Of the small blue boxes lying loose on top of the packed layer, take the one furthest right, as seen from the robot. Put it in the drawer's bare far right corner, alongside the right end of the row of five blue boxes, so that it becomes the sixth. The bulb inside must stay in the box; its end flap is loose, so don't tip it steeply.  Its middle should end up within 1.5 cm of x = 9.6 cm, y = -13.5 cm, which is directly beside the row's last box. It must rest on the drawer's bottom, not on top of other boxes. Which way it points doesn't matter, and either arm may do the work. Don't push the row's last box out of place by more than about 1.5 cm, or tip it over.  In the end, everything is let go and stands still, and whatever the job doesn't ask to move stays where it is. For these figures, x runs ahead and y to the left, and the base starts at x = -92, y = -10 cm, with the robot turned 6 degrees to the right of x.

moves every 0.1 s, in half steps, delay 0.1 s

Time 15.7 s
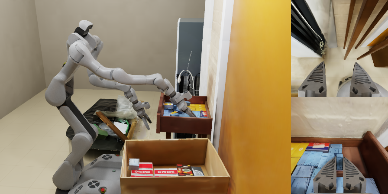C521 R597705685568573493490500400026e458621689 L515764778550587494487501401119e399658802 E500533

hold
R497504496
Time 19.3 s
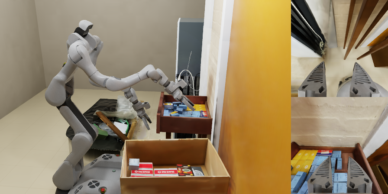C521 R590682685574567493491500400071e448635686 L515764778549587494487501401119e399658802 E500533

hold
hold
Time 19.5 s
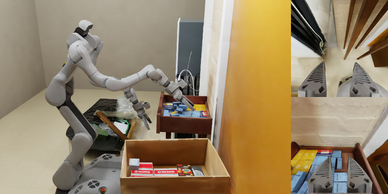C521 R590682685574567493491500400071e448635686 L515764778549587494487501401119e399658802 E500533

hold
hold
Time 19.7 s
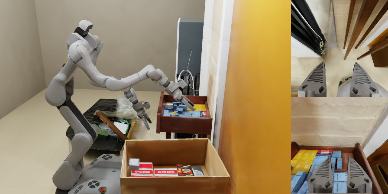C521 R590682685574567493491500400071e448635686 L515764778549587494487501401119e399658802 E500533

hold
hold
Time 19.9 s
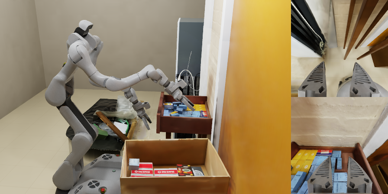C521 R590682685574567493491500400071e448635686 L515764778549587494487501401119e399658802 E500533

hold
hold
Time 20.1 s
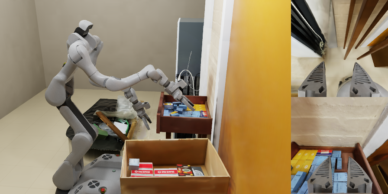C521 R590682685574567493491500400071e448635686 L515764778549587494487501401119e399658802 E500533

hold
hold
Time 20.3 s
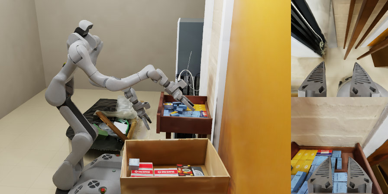C521 R590682685574567493491500400071e448635686 L515764778549587494487501401119e399658802 E500533

hold
hold
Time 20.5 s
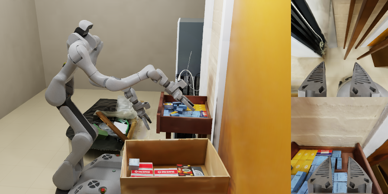C521 R590682685574567493491500400071e448635686 L515764778549587494487501401119e399658802 E500533

done
